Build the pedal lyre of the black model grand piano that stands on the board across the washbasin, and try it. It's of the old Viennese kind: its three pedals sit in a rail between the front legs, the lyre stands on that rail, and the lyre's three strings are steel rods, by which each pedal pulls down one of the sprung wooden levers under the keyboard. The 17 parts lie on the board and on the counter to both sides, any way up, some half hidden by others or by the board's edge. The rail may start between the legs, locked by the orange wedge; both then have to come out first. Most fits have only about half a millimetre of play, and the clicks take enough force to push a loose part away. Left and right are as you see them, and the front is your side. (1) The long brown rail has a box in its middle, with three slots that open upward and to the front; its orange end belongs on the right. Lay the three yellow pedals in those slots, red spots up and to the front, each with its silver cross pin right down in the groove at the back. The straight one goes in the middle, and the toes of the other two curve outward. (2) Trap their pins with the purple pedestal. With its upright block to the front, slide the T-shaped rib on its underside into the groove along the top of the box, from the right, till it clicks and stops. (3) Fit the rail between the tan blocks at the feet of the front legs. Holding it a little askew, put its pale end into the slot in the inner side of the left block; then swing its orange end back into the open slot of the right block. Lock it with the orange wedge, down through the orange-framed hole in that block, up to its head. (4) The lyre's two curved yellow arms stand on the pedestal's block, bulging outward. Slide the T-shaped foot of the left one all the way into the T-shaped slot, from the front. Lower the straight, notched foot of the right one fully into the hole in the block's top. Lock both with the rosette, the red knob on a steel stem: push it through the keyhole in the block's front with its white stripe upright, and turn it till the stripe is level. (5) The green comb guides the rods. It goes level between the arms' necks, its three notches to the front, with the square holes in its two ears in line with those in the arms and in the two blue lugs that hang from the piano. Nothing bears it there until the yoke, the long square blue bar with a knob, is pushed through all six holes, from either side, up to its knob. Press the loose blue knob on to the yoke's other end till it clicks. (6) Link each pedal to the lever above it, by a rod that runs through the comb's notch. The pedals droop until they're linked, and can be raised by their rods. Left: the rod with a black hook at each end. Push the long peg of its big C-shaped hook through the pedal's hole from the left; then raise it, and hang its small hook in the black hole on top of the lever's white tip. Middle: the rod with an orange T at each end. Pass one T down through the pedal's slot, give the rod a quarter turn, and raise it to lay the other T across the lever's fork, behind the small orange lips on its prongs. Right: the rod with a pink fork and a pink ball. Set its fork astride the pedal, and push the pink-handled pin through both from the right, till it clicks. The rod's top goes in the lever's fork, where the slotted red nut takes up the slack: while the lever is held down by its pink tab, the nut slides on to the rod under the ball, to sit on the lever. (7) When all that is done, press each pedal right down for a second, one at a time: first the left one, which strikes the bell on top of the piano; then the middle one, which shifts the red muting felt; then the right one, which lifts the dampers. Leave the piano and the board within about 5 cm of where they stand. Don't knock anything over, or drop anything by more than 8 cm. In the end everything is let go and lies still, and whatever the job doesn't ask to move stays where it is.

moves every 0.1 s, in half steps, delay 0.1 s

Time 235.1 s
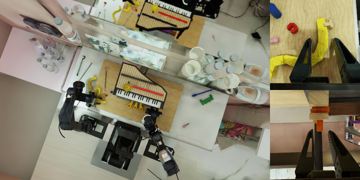C588 R535788243526548584404501529022 L436805243573565480471503404033

R500492500 L509508495
R500494500 L511508495
R500492500 L509504495500502498474
R500494500 L504500498500502498474
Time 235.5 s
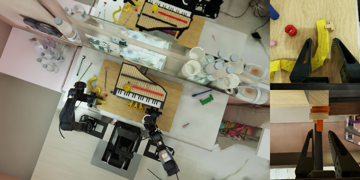C588 R535788243526548584404501529022 L437807243574565480471503404027

R500494500 L502500498500500500487
R500494500 L500502498500500500491
R500494500 L500502498500502500491
R500494500 L502502498500502500491
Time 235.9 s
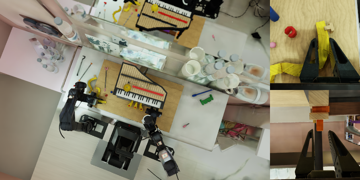C588 R535788243526548584404501529022 L438806243574564480471504404017

R500494500 L502500500
R500496500
hold
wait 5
R510492499501504508512 L498488500
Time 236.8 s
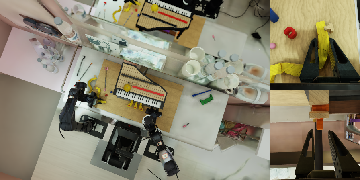C588 R536787243526547584404501529022 L438806243574564480470504405017

R518484500502510514512 L498474502
R536484496500518520507 L500462502504502502490
R545492493499522526500 L502456502509504505490
R549496488497526527500 L508464499521510508490
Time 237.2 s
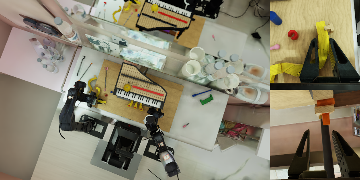C588 R540786242528550582408489538034 L438802243573565479469504405017

R549496484497526527500 L514474500529516509490
R546498483497526527500 L518478498531518510490
R548498480499528526500 L518478502533518510490
R544496479499528526500 L523480503535518508490
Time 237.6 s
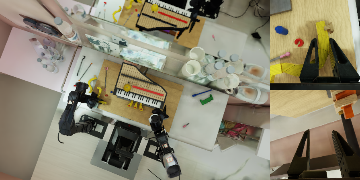C588 R549786238532557575421472555034 L440797242565574484458517411017

R544494477499528526500 L525484507535516506490
R542492477499528524500 L538496514535516504490
R541492475499528524500 L550508518534516502490
R539492473501528524500 L561510519534514498490
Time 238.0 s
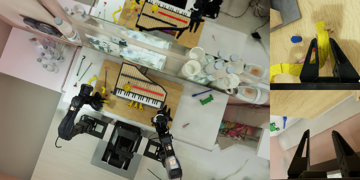C588 R557786233535565567443458571034 L448796246560580498446538425016

R541492471501530524500 L566506516536512496490
R538490467501530524500 L572496510535512492490
R536490468501530522500 L575490503533512488490
R522492479501518512500 L546492501521508491490
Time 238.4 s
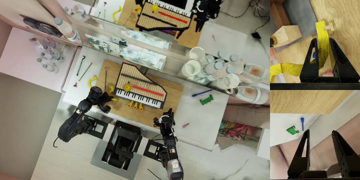C588 R564785227537571560468449580034 L462796250564576512443557441016

R520494482501518512500 L546486495519508490490
R525496473500524518500 L560480495524506485490
R522494477500518514500 L551482492521506488490
R521492475502522514500 L541486493523504487490
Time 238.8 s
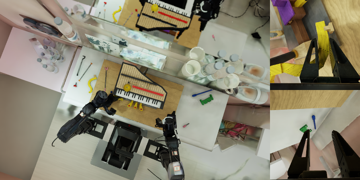C588 R568784223538574556482447583034 L471793249569570519445568451016

R525494469502530520500 L546484501528504483490
R528492463500532520500 L546484499532504480490
R528490463502532520500 L536488502534502482490
R524496479504532518500 L530486497534500482490
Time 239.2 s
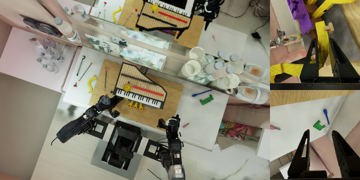C588 R572783216538579548511445583034 L480790250577554533454584470016

R522500495506534515500 L526482495532500480490
R520506514508534515500 L523480487530500478490
R519512528508534513500 L521480488528498479490
R520514534509534511500 L532486482526504481490
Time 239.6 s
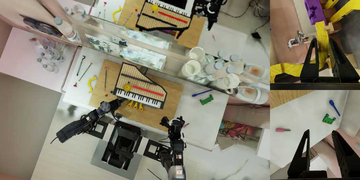C588 R575782216540580545534441573034 L485785250583536543466593487016

R518516536509532511500 L544490483526508481490
R518518534510532513500 L545506489518510486490
R520518536512534513500 L542512495515510490490
R522520534512534513500 L525508507509504495490
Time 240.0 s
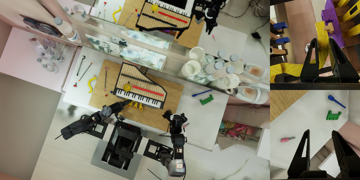C588 R578784221543580543556439556034 L493783247588517544479598504016

R522520534509532511500 L512508517
R522520534509532511500 L504502514
R520522534511534511500 L501496510
R522526530511534511500 L501498506
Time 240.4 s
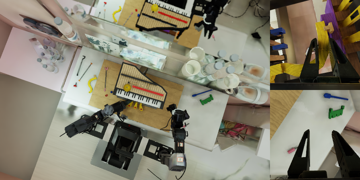C588 R582786227546579541573440533034 L495784248589516543480598506016

R522526530509532511500 L500500504
R524526529511532511500 L498500504
R524526529511534511500 L498500504
R524528529511534511500 L498500504
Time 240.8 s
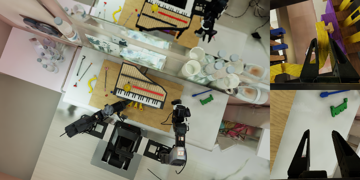C588 R586790233549579537584446504034 L495784248589516543480598506016

R524528529511532509500 L498500504
R525532527511532509500 L498500504
R525532525513532511500
R525532525513534511500
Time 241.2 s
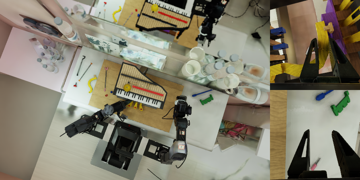C588 R589793237552578534586452481034 L495784249589515543480598506016

R525532527513534509500
R525534525513532509500
R525538523511532509500
R527534523513532509500
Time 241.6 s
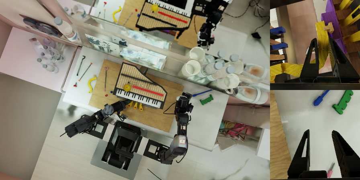C588 R594798243555578531580464452034 L495784249589515543480598507016

R527536523515532508500
R528538519515534506500
R527536521515534506500
R527536521515532506500
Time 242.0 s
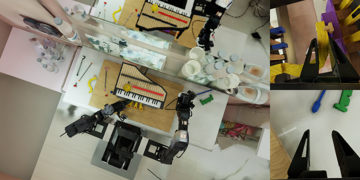C588 R598802246557577528568474432034 L495784249589515543480598507016

R526540519513532507500
R528542517513532509500
R526540515513528507500
R519532508506518503500
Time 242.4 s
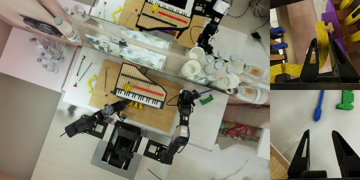C588 R602807250559577525551488415034 L495784249589515543480598507016

R515526508506514503500
R515520508508516503500
R515520508506516501500
R513520507504514502500
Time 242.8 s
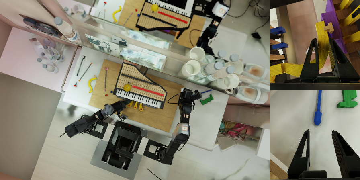C588 R605810252561576523540496408034 L495784249589515543480598507016

R511520505502510502500
R510520503502508502500
R512520503504510504500
R510516503504510502500
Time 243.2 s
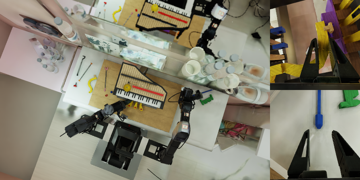C588 R606812253561576522533500406034 L495784249589515543480598507016

R508514501
R504510502
R502506502
R502506502
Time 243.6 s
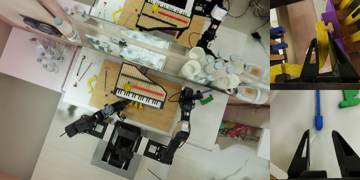C588 R607814253562576521531500405034 L495784249589515543480598507016

R502506500
R502506500
R502506500
R502504500
R502504500
R502506500
R504506500
R502506500
R502506500
R502506500
R502506500
R502506500
R502506500
R502506500
R502506500
R502506500
R502506500
R502506500
R502506500
R502506500
R502504500
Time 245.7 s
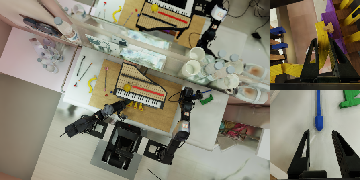C588 R607814253562576521531500405034 L495784249589515543480598507016

hold
hold
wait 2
L500500504
L499502510
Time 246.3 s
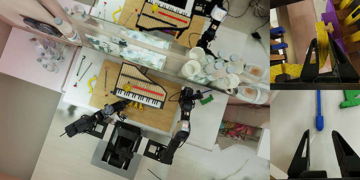C588 R607814253562576521531500405034 L495784249589515543480598507016

L497504512500500502490
L497502508
L498500504
hold
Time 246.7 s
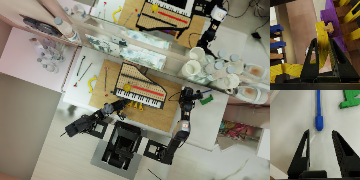C588 R607814253562576520531500405034 L495784251589515543480598507016

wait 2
L500500502
L502500504
L503500506
L503502508
L503502510
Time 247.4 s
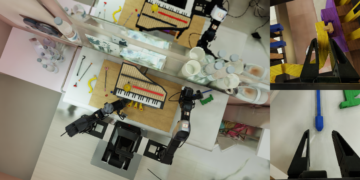C588 R607814253562576520531500405034 L495784251589515543480598507016

L503502510
L503502512
L503502512
L504502516
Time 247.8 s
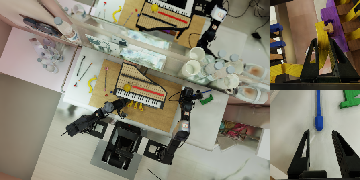C588 R607814253562576520531500405034 L496784252590515542480598507016

L500500500500500500490
L500500500
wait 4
L498498502
L496498504502500500490
L496496504
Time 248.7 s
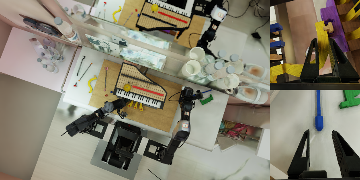C588 R607814253562576520531500405034 L496784252590516541480598507016

L496496504
L499498506502502500490
L501498506500502500490
L501498508
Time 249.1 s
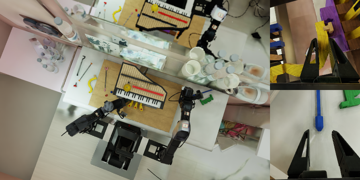C588 R607814253562576520531500405034 L496784253590516540479598508016

L499498506
L499498506500496498490
L499498506
L499498506
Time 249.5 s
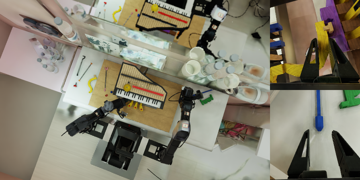C588 R607814253562576520531500405034 L496784253590516540479598508016

L499498506
L499500506
L500500500500500500490
hold
